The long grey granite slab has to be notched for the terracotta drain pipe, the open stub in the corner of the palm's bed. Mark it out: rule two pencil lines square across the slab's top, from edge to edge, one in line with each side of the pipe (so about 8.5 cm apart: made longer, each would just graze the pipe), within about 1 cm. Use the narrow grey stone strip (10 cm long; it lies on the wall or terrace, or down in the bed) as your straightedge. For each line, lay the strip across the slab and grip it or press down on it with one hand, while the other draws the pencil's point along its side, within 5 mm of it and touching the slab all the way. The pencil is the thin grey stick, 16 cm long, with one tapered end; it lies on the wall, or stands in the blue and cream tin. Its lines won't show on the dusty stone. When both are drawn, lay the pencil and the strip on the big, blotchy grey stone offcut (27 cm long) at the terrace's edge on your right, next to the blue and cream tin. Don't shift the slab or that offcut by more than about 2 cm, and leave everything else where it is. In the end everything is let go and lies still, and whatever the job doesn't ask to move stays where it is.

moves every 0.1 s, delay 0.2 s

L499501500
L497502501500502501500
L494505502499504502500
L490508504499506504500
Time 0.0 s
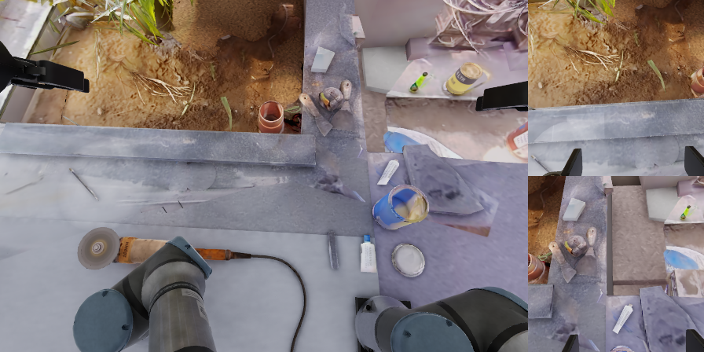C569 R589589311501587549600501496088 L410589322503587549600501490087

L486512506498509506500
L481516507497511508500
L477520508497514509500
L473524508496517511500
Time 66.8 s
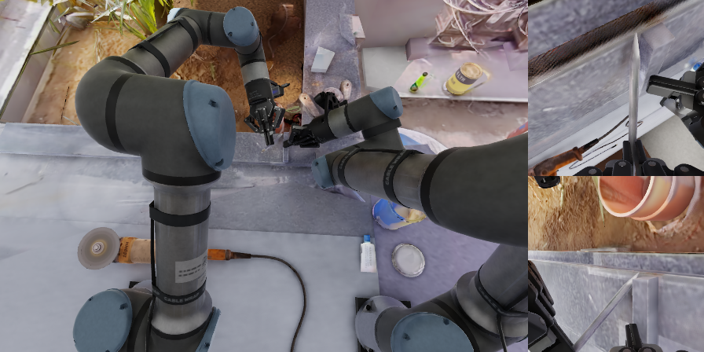C569 R509681342429570504570571497000 L498670337521543412586450496006

R500485500 L494489501
R500488501 L495492501
R500492501 L497495501
R500495500 L498497500
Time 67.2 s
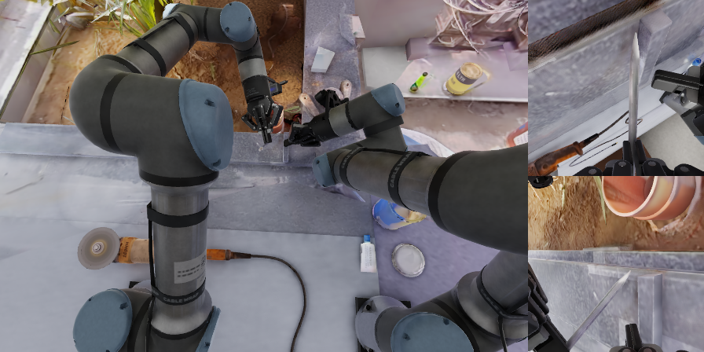C569 R509678342429571504570571496000 L496668337521543412586450496006

R500497500 L499498500
L499498500
hold
hold
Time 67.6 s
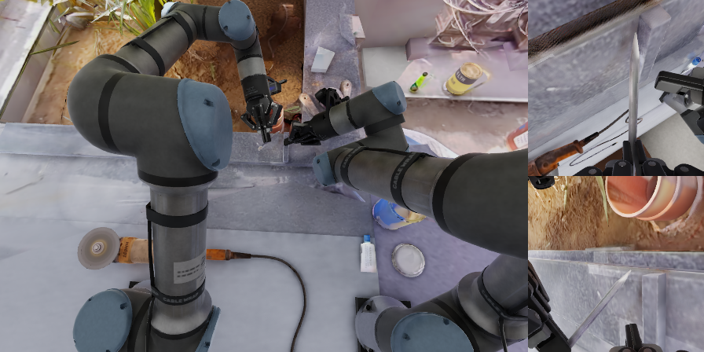C569 R509677342429571504570571496000 L496667337521544412586450496006

hold
hold
hold
R500501500500500500536 L496498500498501500494
R500501500500500500536 L491495499497502500494
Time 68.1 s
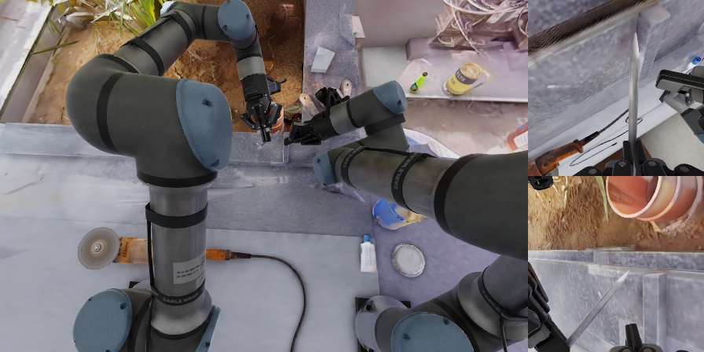C569 R509677342429571504571571496000 L495666337521544413586450496006

R500502500503501492536 L486493498497502500494
R500503501506502485536 L483492498496502501494
R501504501508504478528 L481492497496502501494
R502504501510505473513 L481491497496502501494
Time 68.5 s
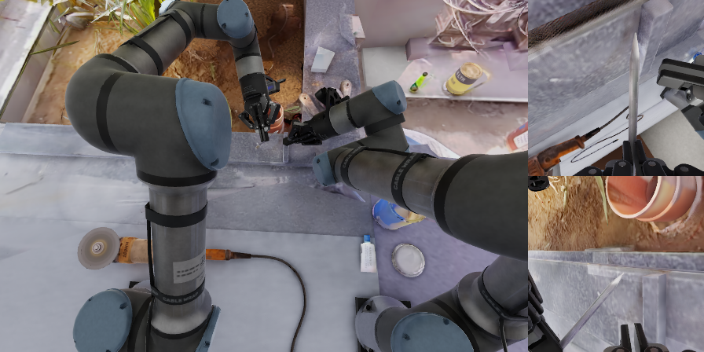C569 R509677342431572505572570497016 L494665337520542412586450495006

R502504501511505470500 L480490497496502500494
R503504501512505469500 L480490497496502500494
R502502500510504476500 L485492498497502500494
R503502500510504477500 L485492498497502500494
